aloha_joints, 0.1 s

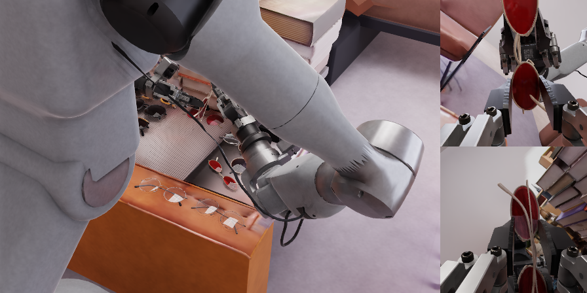R joints -34 48 -56 74 111 27 -62, 409 0 263, 45 85 28, 64 -9 -76, 25. L joints 42 -52 23 -68 -65 9 70, 370 10 222, 0 -100 0, -71 0 71, 25. Camera -392 -536 864, 65 43 -63, 55 -83 1
[0.736, -0.905, 0.398, -1.188, -1.134, 0.162, 1.222, 0.25, -0.594, 0.842, -0.985, 1.294, 1.936, 0.465, -1.074, 0.25]

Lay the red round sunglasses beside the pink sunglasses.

[0.738, -0.905, 0.397, -1.189, -1.134, 0.162, 1.220, 0.11, -0.594, 0.842, -0.985, 1.294, 1.936, 0.465, -1.074, 0.13]
